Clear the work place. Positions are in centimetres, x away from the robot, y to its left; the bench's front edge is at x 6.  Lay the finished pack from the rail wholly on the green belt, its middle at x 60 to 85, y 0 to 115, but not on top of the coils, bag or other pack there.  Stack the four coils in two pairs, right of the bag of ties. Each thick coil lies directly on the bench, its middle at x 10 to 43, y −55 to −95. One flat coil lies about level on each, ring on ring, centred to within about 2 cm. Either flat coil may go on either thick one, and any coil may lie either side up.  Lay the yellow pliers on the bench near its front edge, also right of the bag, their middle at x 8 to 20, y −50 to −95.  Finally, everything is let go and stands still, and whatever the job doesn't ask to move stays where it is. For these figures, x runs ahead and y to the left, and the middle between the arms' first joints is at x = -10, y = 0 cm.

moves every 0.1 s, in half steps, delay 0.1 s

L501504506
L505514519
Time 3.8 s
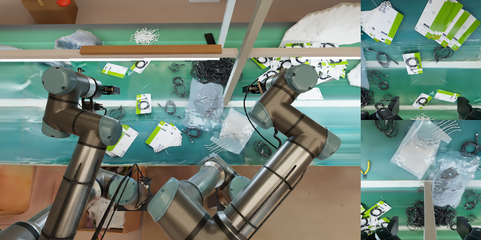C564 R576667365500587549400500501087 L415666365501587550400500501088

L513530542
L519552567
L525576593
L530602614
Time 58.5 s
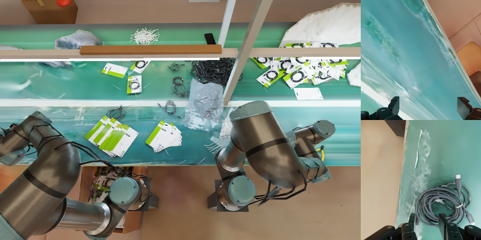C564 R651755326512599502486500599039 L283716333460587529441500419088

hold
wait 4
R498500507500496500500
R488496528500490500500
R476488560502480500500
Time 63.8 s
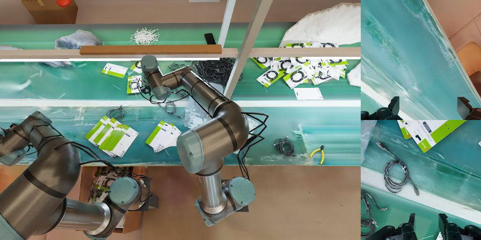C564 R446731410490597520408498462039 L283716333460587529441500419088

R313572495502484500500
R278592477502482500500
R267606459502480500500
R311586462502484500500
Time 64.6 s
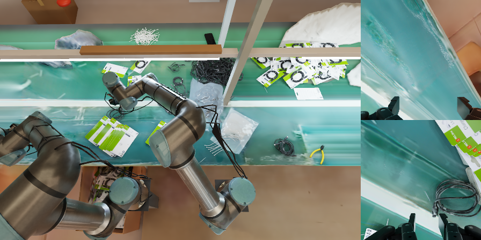C564 R400751403488597520414500449039 L283716333460587529441500419088

R470516489
R486508495
R494504500
hold
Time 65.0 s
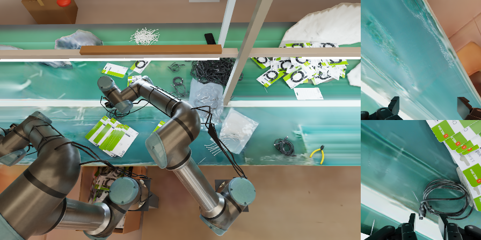C564 R396753402488597521414500448039 L283716333460587529441500419088

hold
hold
hold
hold
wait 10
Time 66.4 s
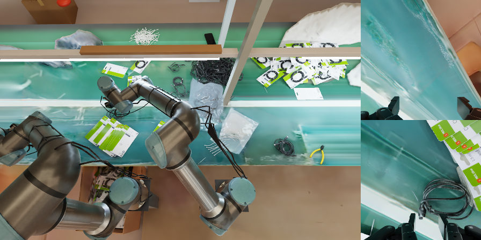C564 R396753402488597521414500448039 L283716333460587529441500419088

R500510498
R500520498
R500530498500502500500
R500538498
R501546498500504500500
R501548498
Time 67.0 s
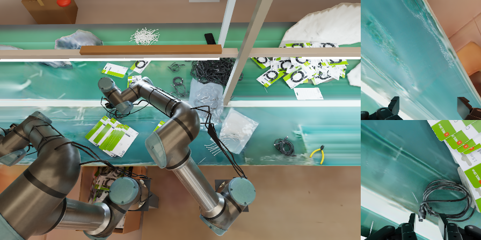C564 R396756402487597521414500449039 L283716333460587529441500419088

R501548498500506498500
R500548498
R500548498
R500550498
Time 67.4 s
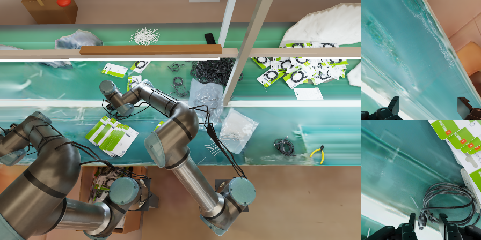C564 R396761402488597521413500451039 L283716333460587529441500419088

R500550500
R500550500
R500544500
R500540500
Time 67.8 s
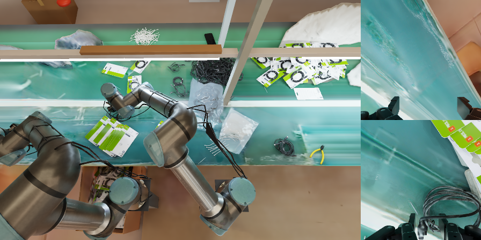C564 R396766402488597521413500451039 L283716333460587529441500419088

R500532500500500500461
R500524500500500500461
R500518500500500500461
R500512500
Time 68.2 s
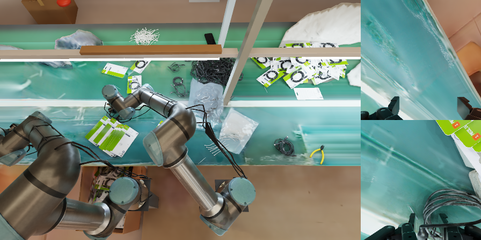C564 R396769402488597521413500451027 L283716333460587529441500419088

R502510500500500500473
R502508500500500500479
R502508500500500500480
R501506498500500500480
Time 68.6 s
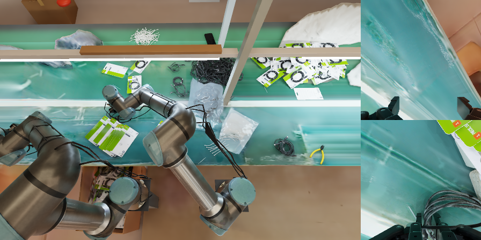C564 R396770402488597521413500451020 L283716333460587529441500419088

R510500506
R517496512
R520486516
R525476518
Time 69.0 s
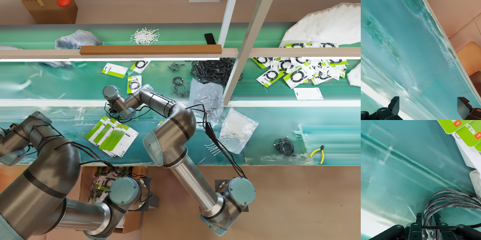C564 R396770402487597521413499451019 L283716333460587529441500419088

R523466519
R516458515
R509450510
R506446507
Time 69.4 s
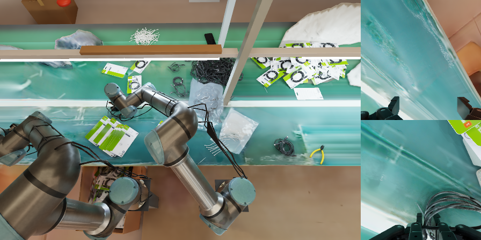C564 R399767404488597521413500451019 L283716333460587529441500419088

R501444506
R499444502
R498444500
R496444499
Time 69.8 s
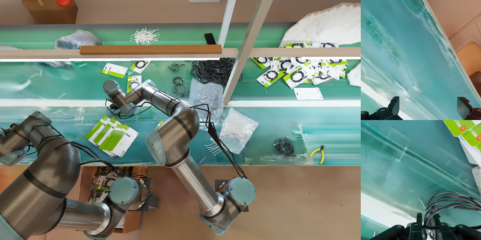C564 R399761404488597521413500451018 L283716333460587529441500419088

R496454499
R496466501
R498476500
R498484500
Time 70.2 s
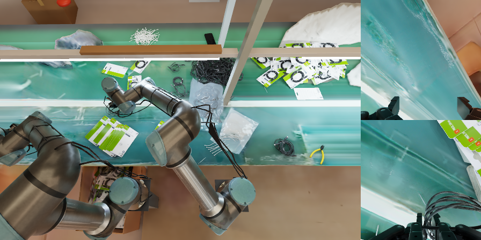C564 R399757404488597521413500451018 L283716333460587529441500419088

R498488500
R498490500
R498490500
R498492500
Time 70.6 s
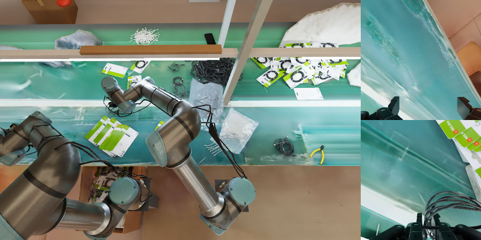C564 R399756404488597521413500451018 L283716333460587529441500419088

R500496500
hold
hold
hold
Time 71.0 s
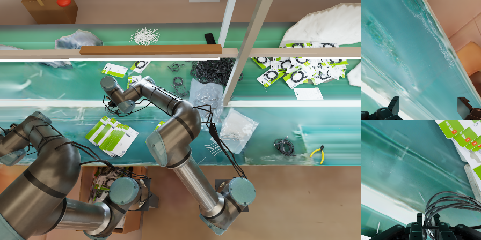C564 R399755405488597521413500451018 L283716333460587529441500419088

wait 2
R511496503
R545478516500502498490
R596452532500506498490
R660420547498510499490
R727394553498514499490
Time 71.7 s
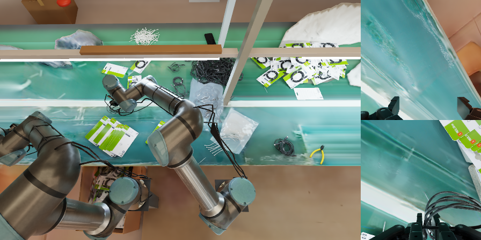C564 R406752407489597521412500452018 L283716333460587529441500419088

R696410542498512500490
R741398531498514500490
R783392512498518500490
R734414504498514500490
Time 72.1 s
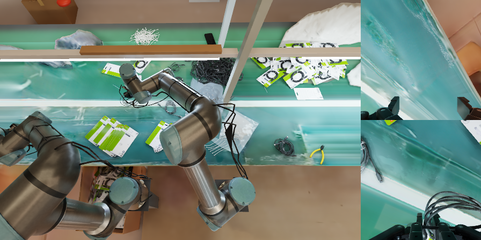C564 R433740412490597521410500457018 L283716333460587529441500419088

R777408479498518500490
R706436476498512500490
R750434446498516499490
R783438411498518499490
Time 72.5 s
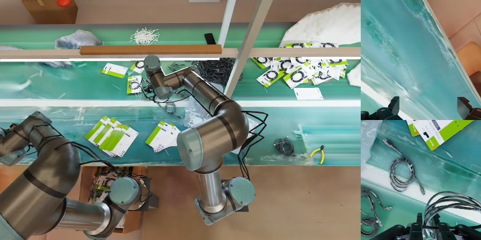C564 R463729410491597521407500463018 L283716333460587529441500419088

R733454419500516500490
R754464385500518500490
R682480410500514500490
R699490379500516500490
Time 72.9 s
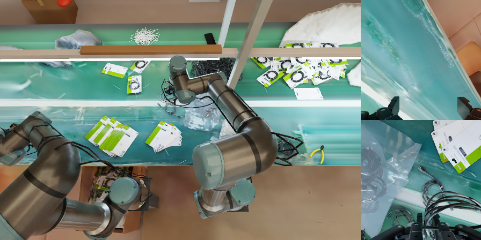C564 R494723400493597521405500470018 L283716333460587529441500419088

R706506350500518500490
R664510373498516500490
R663526350498518500490
R646542342499518502490
